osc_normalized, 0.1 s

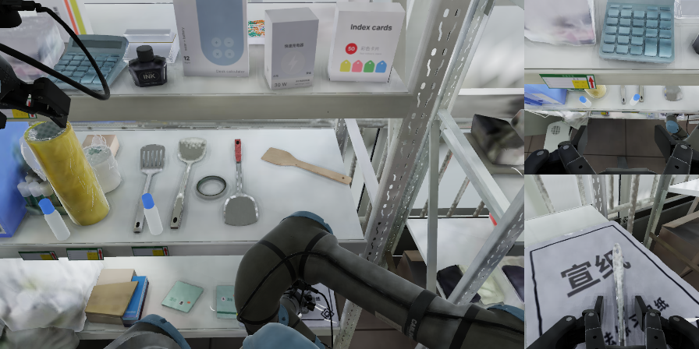R 581 -159 24, 66 -39 -64, -51 -86 0, 44. L 370 343 903, 49 3 -87, 3 -100 -2, 87. Camera -112 1 1228, 74 -2 -67, -2 -100 0

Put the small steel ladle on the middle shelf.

[0.000, 0.000, 0.000, -0.002, 0.002, -0.002, 0.92, 0.000, 0.000, 0.000, 0.000, 0.000, 0.000, -1.00]
